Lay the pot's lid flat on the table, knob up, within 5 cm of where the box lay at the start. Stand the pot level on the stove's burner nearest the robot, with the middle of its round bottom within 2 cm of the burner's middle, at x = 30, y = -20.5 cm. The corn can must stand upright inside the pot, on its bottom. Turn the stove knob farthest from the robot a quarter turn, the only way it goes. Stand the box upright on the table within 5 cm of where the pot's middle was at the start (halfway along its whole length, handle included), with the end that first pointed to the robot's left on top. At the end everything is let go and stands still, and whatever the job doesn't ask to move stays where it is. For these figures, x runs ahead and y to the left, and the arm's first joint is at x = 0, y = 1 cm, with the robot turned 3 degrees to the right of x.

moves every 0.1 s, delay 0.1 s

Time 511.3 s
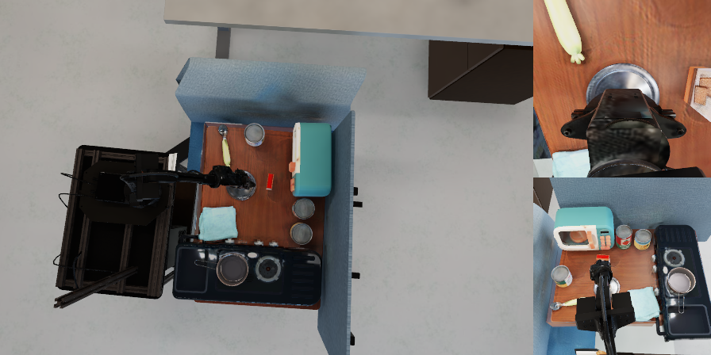C585 R472785271501600501401500513032

R500496500
R500497500
hold
R500490499
R500482500
R503473503
R504467506
R512472520503498498484
R517479533505496498484
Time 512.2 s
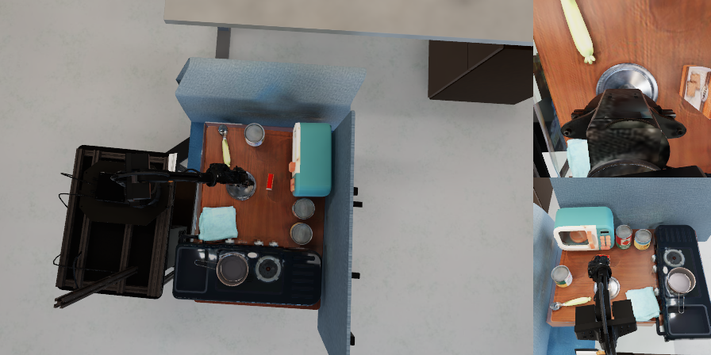C585 R473774274498600502401498513026

R521485548507494498491
R523485557507493499500
R518492558503494500500
R513498554500496501500
R506503541498496501500
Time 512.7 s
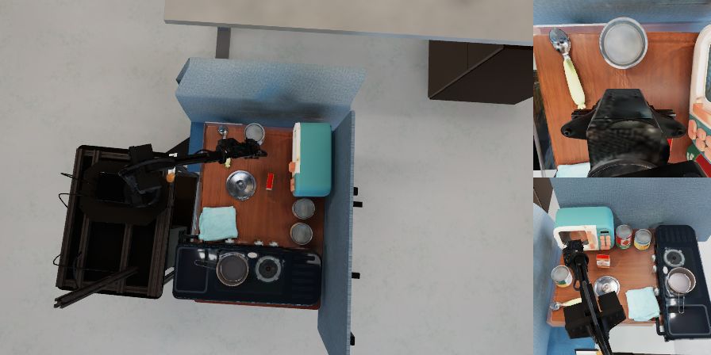C585 R483767299501599510400500507017

R502506529496497501500
R501508513496498501500
R501511505
R500513501
R501513500
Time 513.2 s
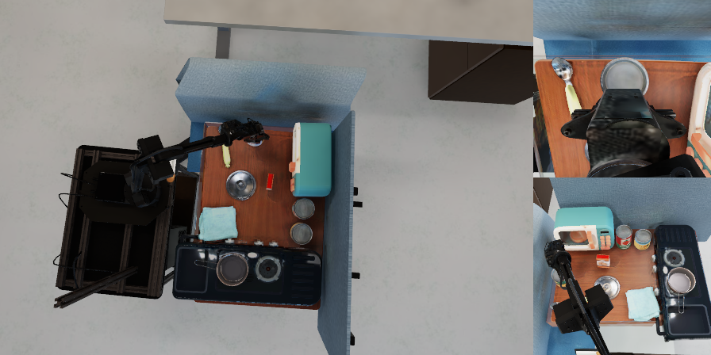C585 R483770306500600507400499505017

R501508500
R500504499
R500503499
R500503499
R500503500
R500503500
R500502499
R500502500
R500502500
hold
R499502496504500500500
R499503492508500499500
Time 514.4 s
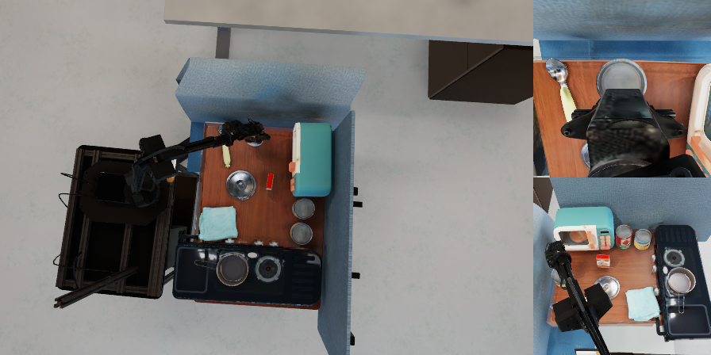C585 R484772307501600508400501503017

R499503490512501499500
R499504487514502501500
R499504485514503501500
R498505484513503501500
R498506485512503501500
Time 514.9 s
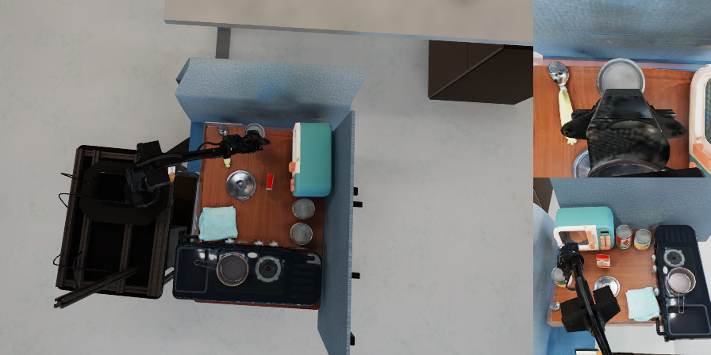C585 R484772305504594533400503503017

R498506486512503501500
R498505491510502501500
R499504494507501501500
R499503502504501501500
R500500507
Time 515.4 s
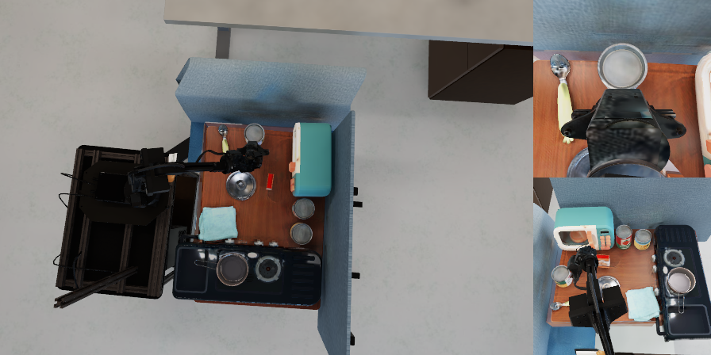C585 R483776301502589545400500504017

R502495510
R503495511
R502495510
R500496508
R500488507
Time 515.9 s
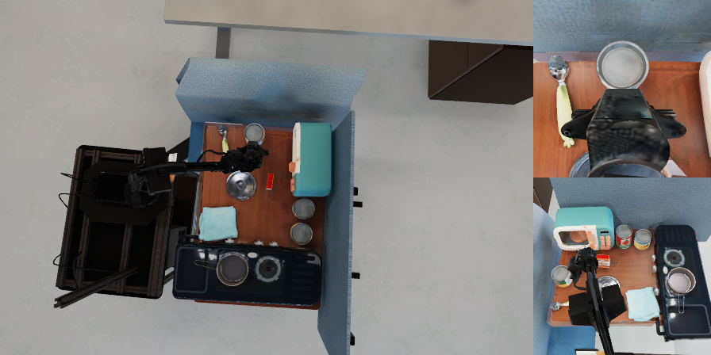C585 R483776301502589545400500506017

R500482506
R500485492503498499534
R499491479503498499534
R500492483502500498521
R503492490502503499500
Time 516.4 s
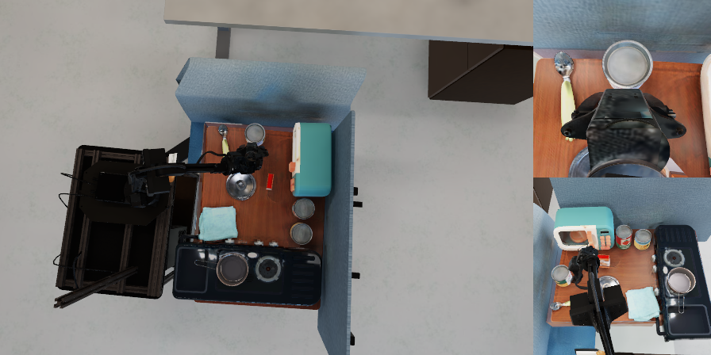C585 R483775298501589545400499504050

R502492498
R502492500
R502493501
R502492501
R501494500
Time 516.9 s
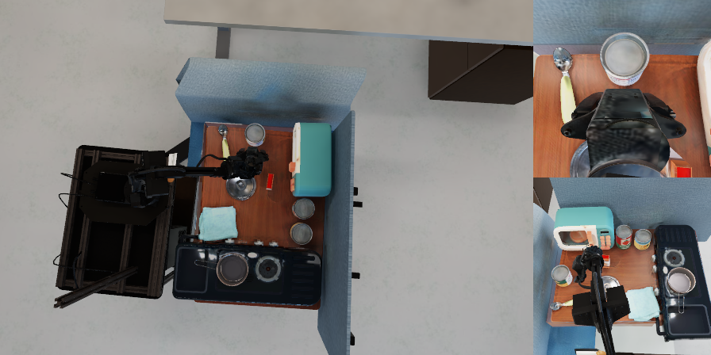C585 R483774297501589546400498505050

R501496500
R501498500
hold
hold
R502494502491500500466
R504489505482500501466
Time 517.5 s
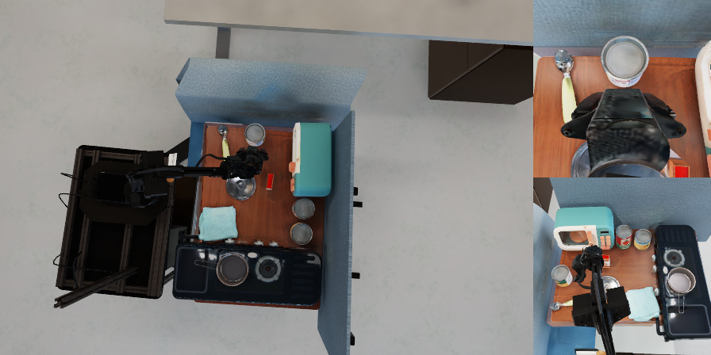C585 R483773296501590543400498507038

R504488514477498500479
R501490524475497500500
R499497527480496501500
R499503528486496501500
R499512516492498501500
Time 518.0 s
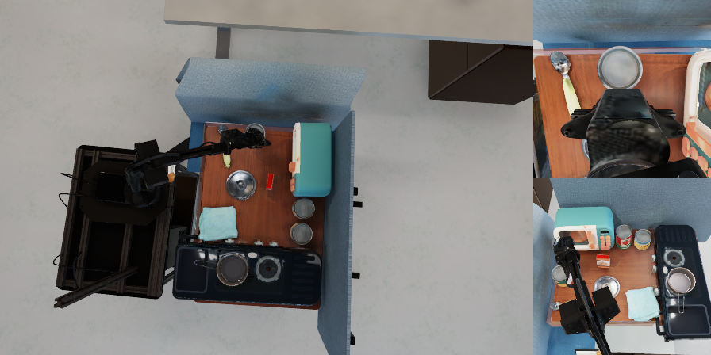C585 R484767303501599511400500507017

R499516507497498501500
R500516502
R500516501
R500511500
R499507500
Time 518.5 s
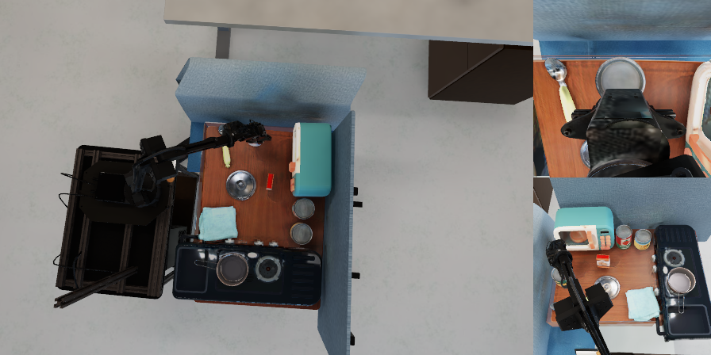C585 R485772306500600507400500505017

R500505500
R500505501
R499505500
R499505500
R500504501
R500503500
R499503500
R499502500
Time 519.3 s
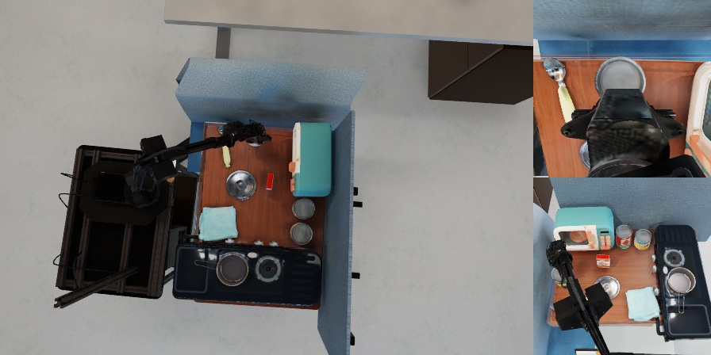C585 R485772306501600507400500505017

R500503500
R499502500
hold
R500501497504500500500
R499502494508500499500
R499502491512501499500
R498502489514501500500
R498504487514501501500
R498504486514502501500
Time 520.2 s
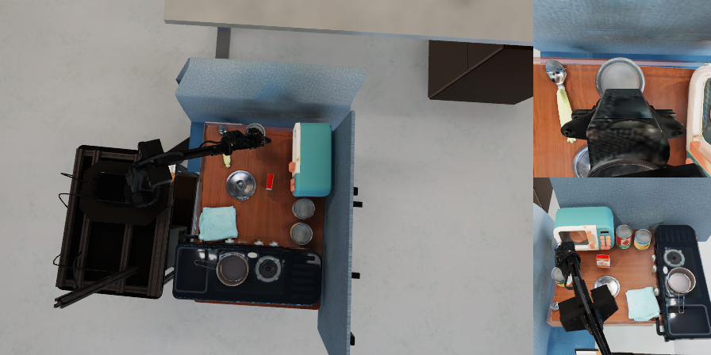C585 R485771306504596528400503503017

R498505484514502501500
R498506484513502501500
R498506487512502501500
R499504490512502501500
R499502492510501501500
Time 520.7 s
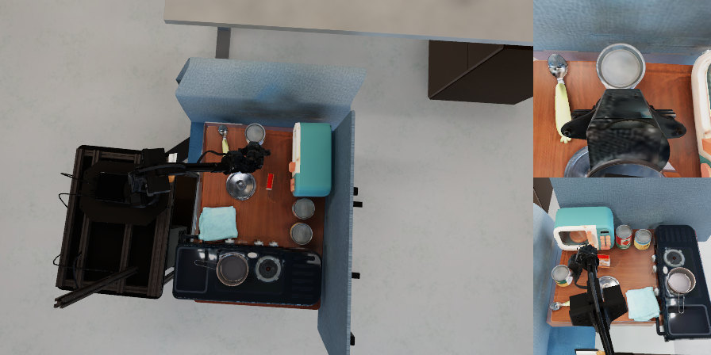C585 R484775301503588547400501503017

R503496493509502499500
R503495494506502499500
R501495496
R501494498
R501493499
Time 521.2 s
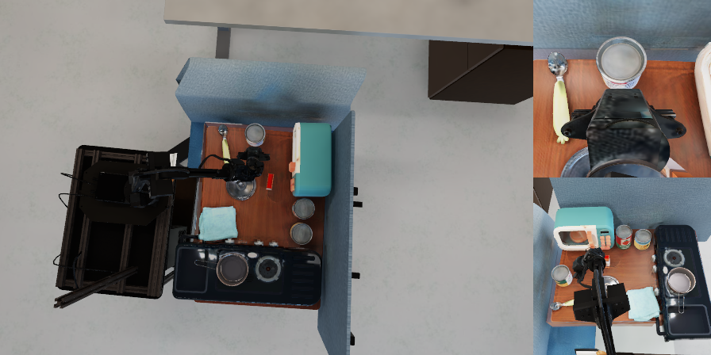C585 R484777299503584554400501505017

R501494499
R502494499
R502495499
R501496500
R501497500
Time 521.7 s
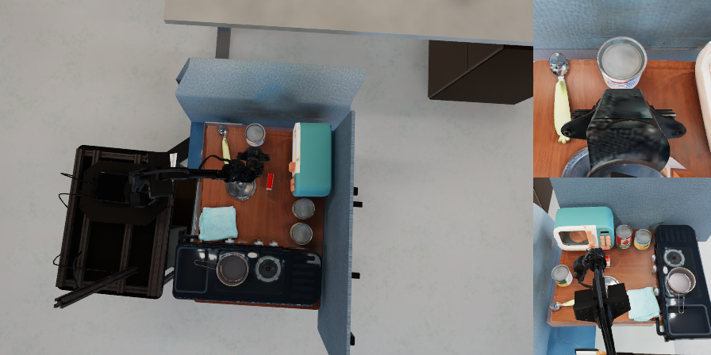C585 R484776299503584555400500505017

R501498500
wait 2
R500490500489500501500
R500479500478500501500
R502477511473497499500
R502480524472496499500
R500492530477496500500
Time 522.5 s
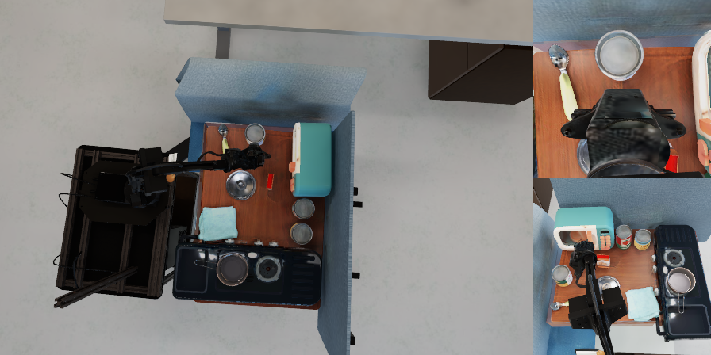C585 R484770298500598521400498509017

R500500531480496500500
R499509519489497501500
R498514510497497501500
R499515504
R501516502
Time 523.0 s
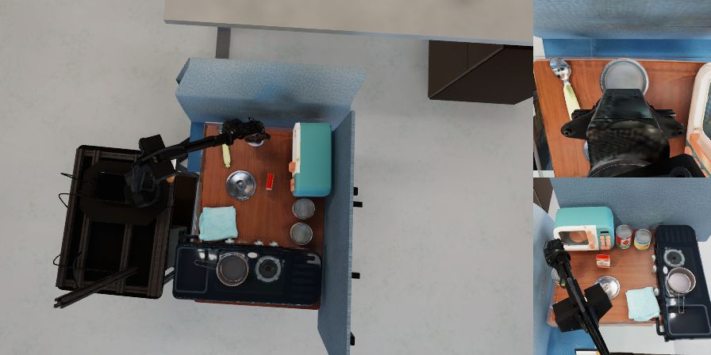C585 R484771307499600505400499505017

R500512502
R499507501
R500506500
R499506500
R499506501
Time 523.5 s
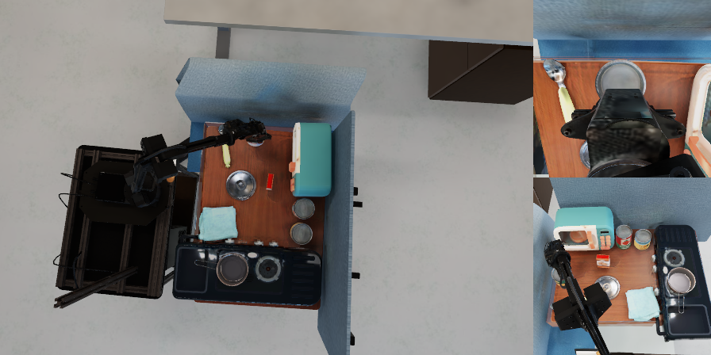C585 R485772307500600506400500505017

R499505500
R499504499
R499504500
R499504498501500500500
R499504494503500500500
R499504493506500500500
R498505492509500500500
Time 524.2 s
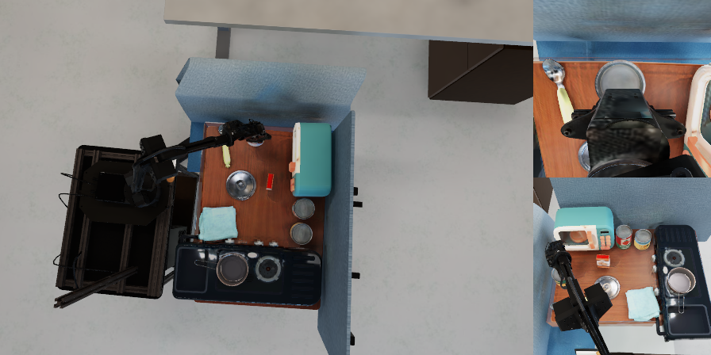C585 R485772307502599511400502504017

R498505491509501500500
R498505489508502501500
R498506489508501502500
R498507489508501501500
R498507491504501501500
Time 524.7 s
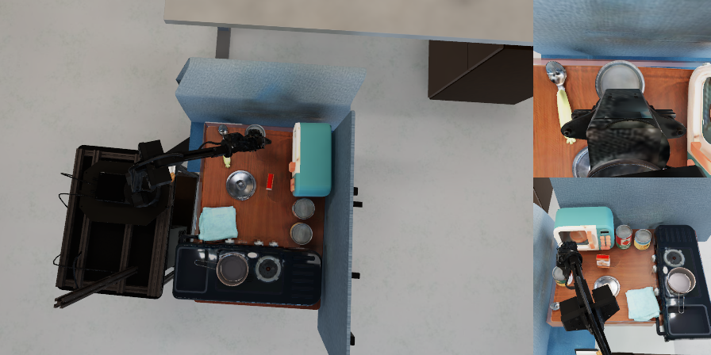C585 R485771305504596529400503504017

R498507493
R497507496
R497507497
R497506497
R497506497
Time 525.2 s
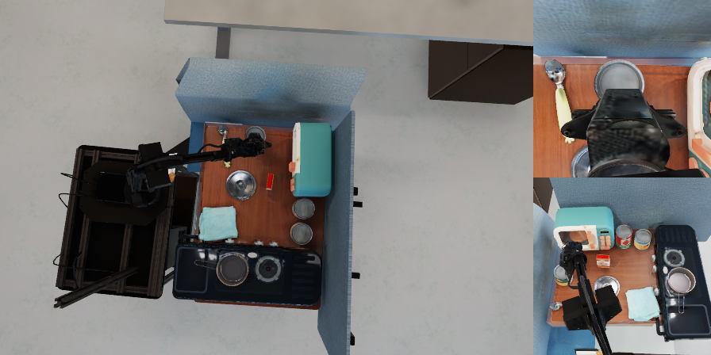C585 R485771304504595530400503505017

R497507497
R497506498
R497506498
R497506498
R497506495502500502500
R496507492504500502500
R496507490506500501500
R496507491507500501500
R496507490507500501500
R496507491508500501500
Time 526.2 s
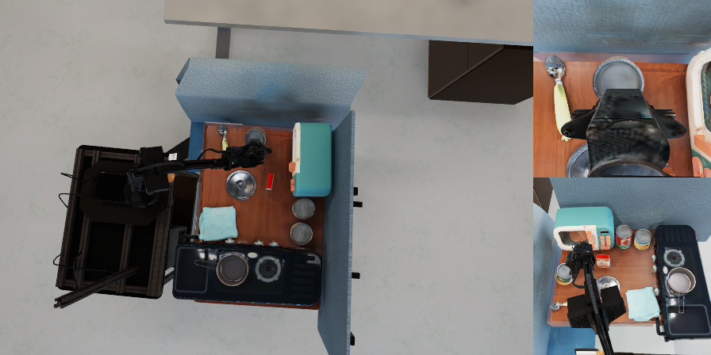C585 R486772301505591542400503505017

R496506493504501502500
R498504497
R498503500
R498502500
R498502500
R498502500
R498502500
R499502500
R499502500
R499502500
hold
R500502502501499500500
R500502504502500500500
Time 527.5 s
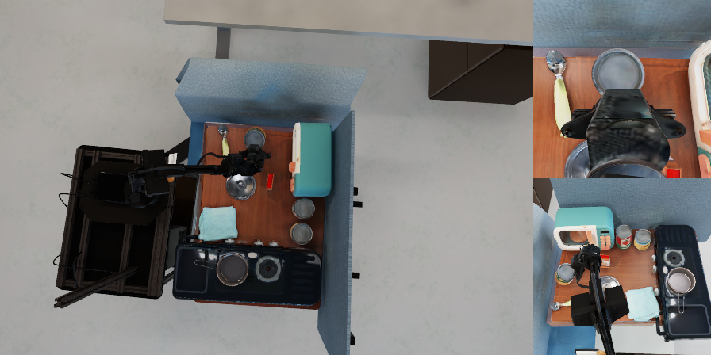C585 R485774298505589545400502506017

R499502506
R499502509
R500501512
R500501514
R499502513
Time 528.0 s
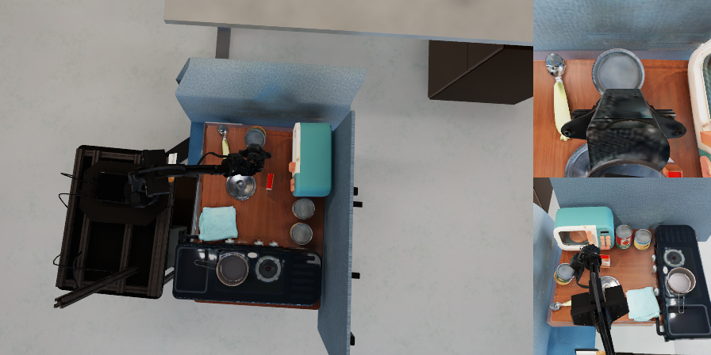C585 R485774300505589546400502507017

R499502509
R499501506
R499501506
R499501506
R499501506
R499501505
R499501505
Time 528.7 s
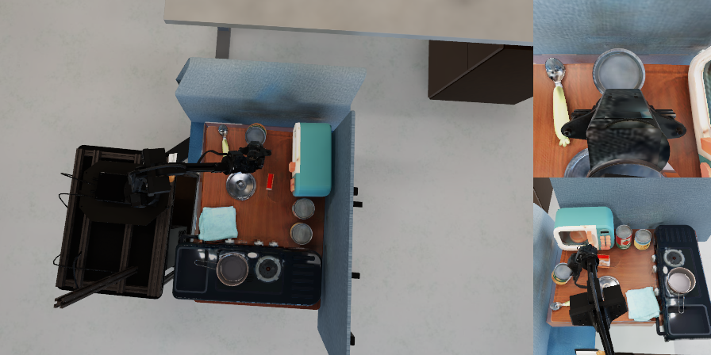C585 R485774301505589546400502506017

R499501503
R499501503
R499501503
R499494501
R499487501
R499489490501499499534
R499493478502498499534
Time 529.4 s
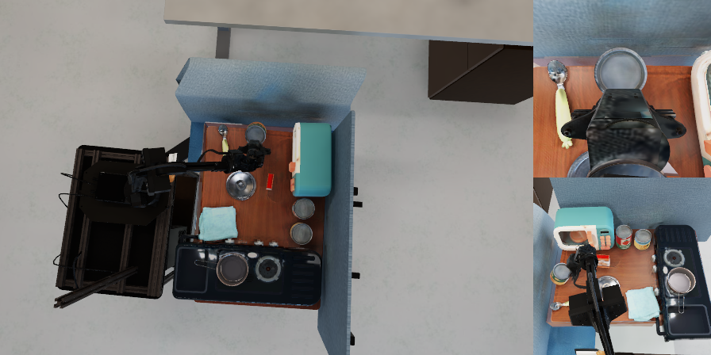C585 R484774302503589546400500506023

R502492481502500498521
R505490487501503497500
R504490495501502497500
R504491496501501498500
R505491496501501497500
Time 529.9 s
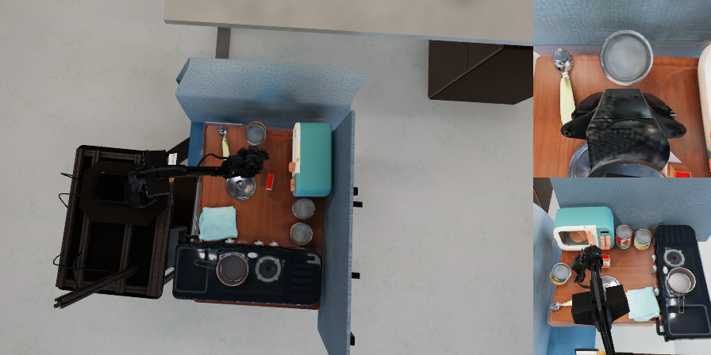C585 R483775298500589546400498504050

R505490497501501497500
R503493497
R503494498
R502496498
hold
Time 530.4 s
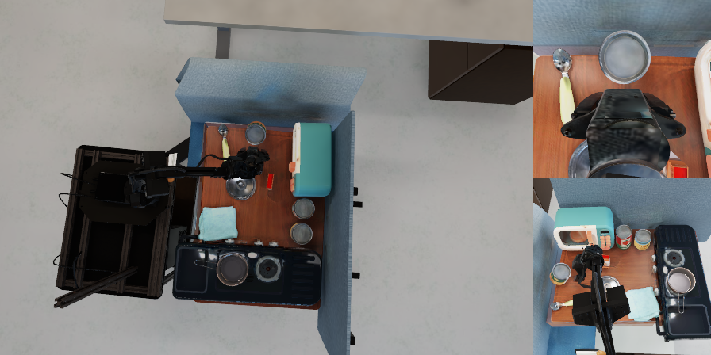C585 R483774297501588547400499505050

hold
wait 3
R500508502
R500516504501500500500
R501524506502500500500
R500530507
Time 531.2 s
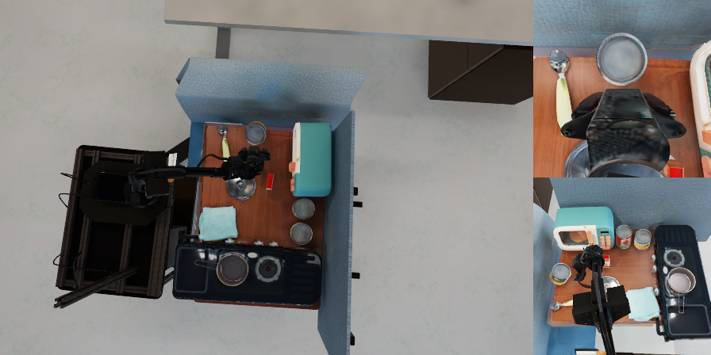C585 R485774298504587549400502504050

R498529509502500502500
R498524511
R498516514502499501500
R498510517503499501500
R498506517503499501500
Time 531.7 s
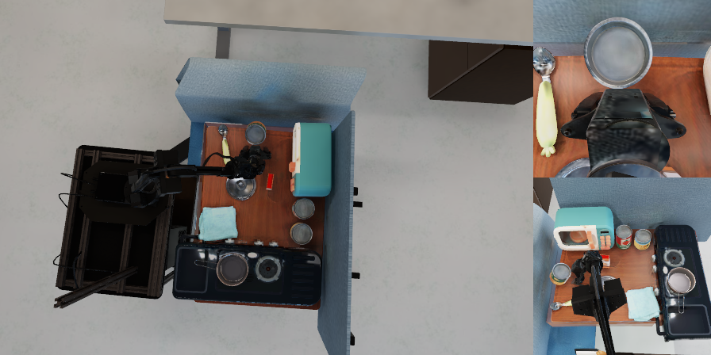C585 R485783302504585553400501506050

R499506517503499500500
R499505516508499500500
R499504515514499500500
R499504513516500500500
R498505512517500501500
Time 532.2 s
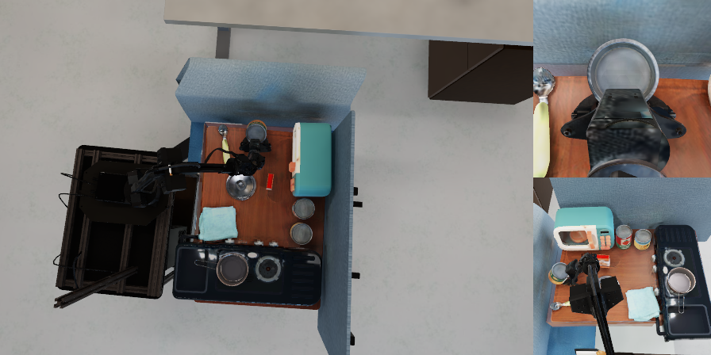C585 R485784310505575566400502504050

R499504511517501501500
R499504509518501501500
R498505508518500501500
R498507507517500502500
R498506507516500502500
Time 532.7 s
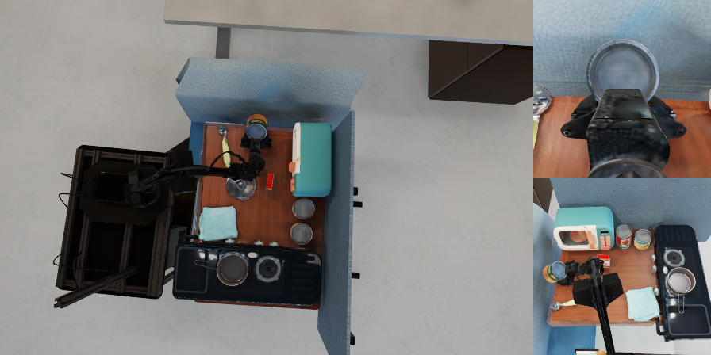C585 R486783316506546589400502505050

R498506506515500501500
R498505504512500501500
R499504502509500501500
R498504501504499501500
R499504500
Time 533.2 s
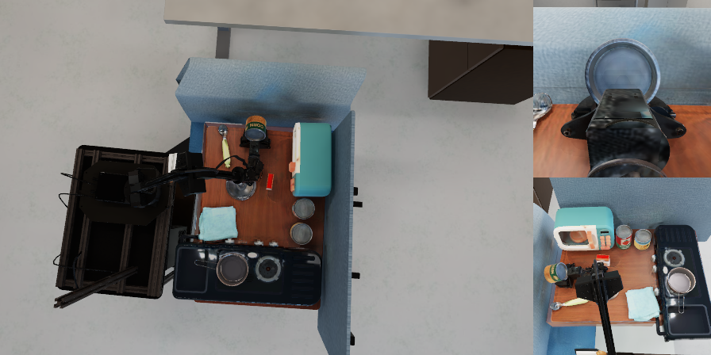C585 R485783318505528596400501505050

R499504500
R499504501
R499504501
R499504500
R499503500
R499503500
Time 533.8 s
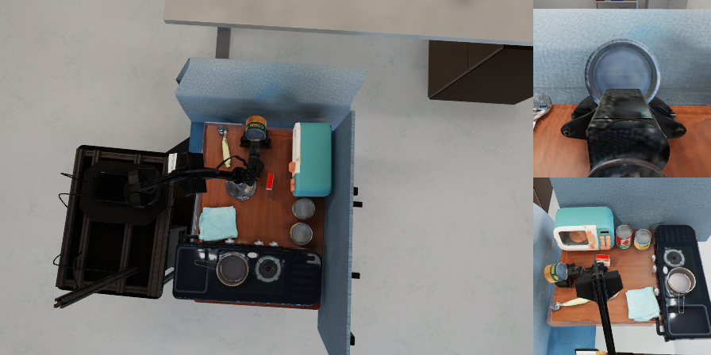C585 R485783318505527596400501505050

R499503500
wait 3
R499498496503500500500
R499495492506500500500
R500491487508501499500
R501487485508501499500
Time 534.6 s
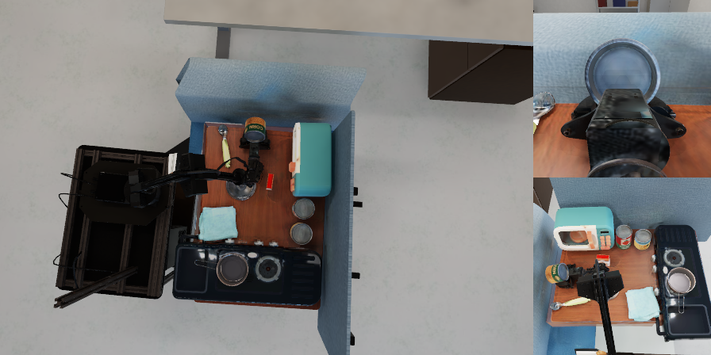C585 R485782317504522597400500504050

R502482484509501499500
R501480484509501498500
R501480485508501498500
R501481486507501498500
R501487492504501498500
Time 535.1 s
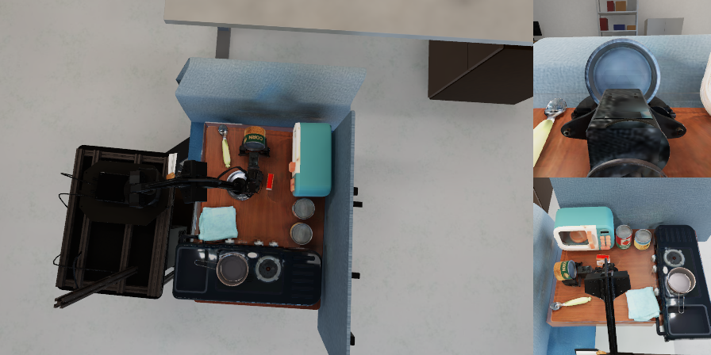C585 R484776310504508600400499504050

R502492496
R501494499
R501494500
R501494500
R501494499
R500495500
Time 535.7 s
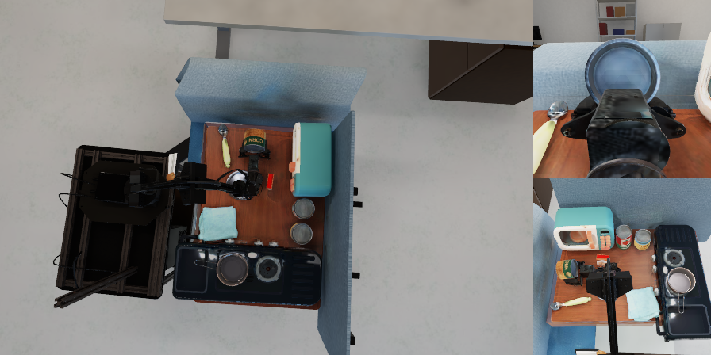C585 R485775308505506600400499505050

R501497499
hold
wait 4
R499494497501501500500
R498489493
R496481485502503500500
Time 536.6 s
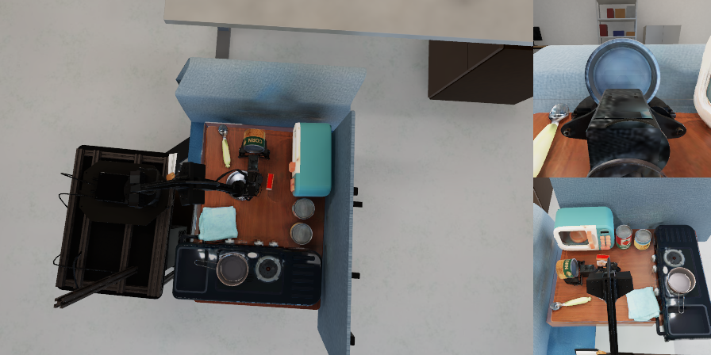C585 R484773308505505600400500505050

R495475480502504500500
R494472471503505500500
R493472465503506500500
R492478456501507501500
R492483449500508500500
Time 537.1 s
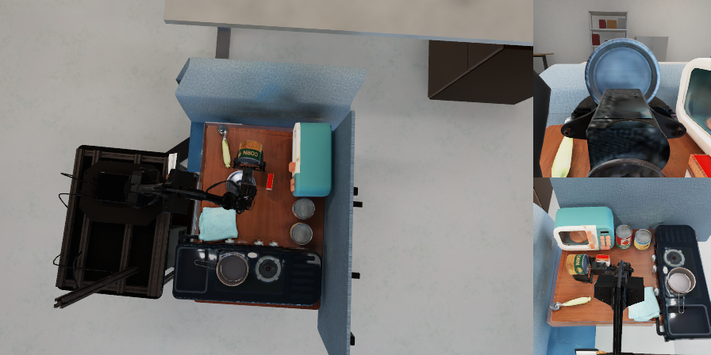C585 R481759293514499599401502514050

R492489444499509500500
R491493440499510501500
R491495439500510502500
R490495438500510501500
R490497439500510501500
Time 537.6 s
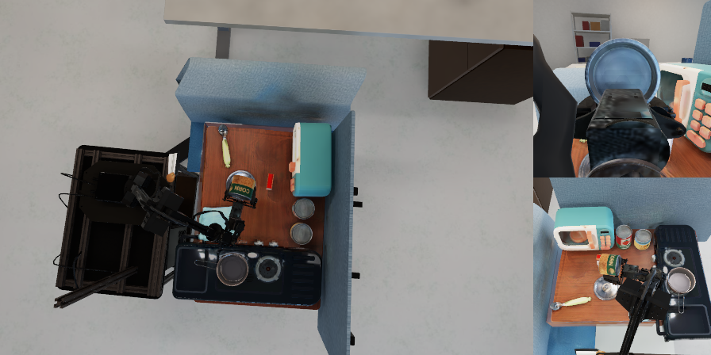C585 R477755268526499596404501526050

R490500438500510501500
R488503438499509501500
R487507439499509503500
R486509439499510503500
R485510440499509502500
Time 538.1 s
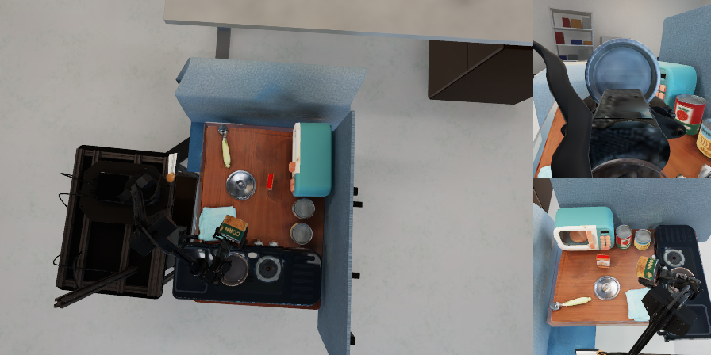C585 R472753238540501592408503540050

R485513441500509502500
R484515441500509503500
R484515445500508503500
R485514448499508502500
R487513457500507502500
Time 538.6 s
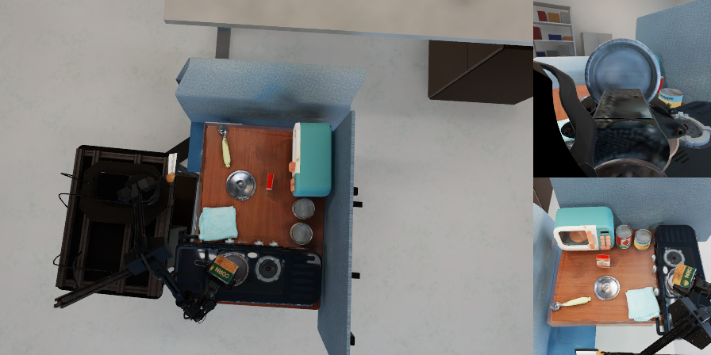C585 R466758210553503585415503553050

R489512465500506502500
R493509476501504502500
R496506483501503501500
R498505492
R499503497
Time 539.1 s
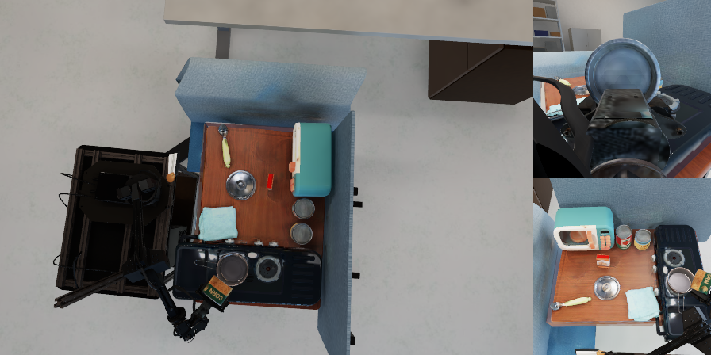C585 R462761196559506581419502559050

R500503499
R500502499
R501502499
R501503500
R500502500
hold
